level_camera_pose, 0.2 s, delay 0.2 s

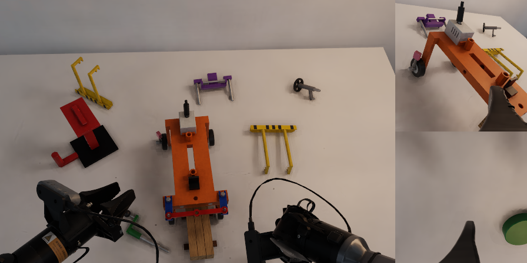R 195 747 184, 22 97 11, -6 -10 99, 64. L -138 607 254, 61 29 74, 78 -37 -50, 35. Camera 813, 0 84 54, 100 0 0
R549687296522597511494490599064 L465652313561529574578463450035

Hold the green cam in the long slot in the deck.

R552688297529593521462491592065 L465652313561528574578463449035
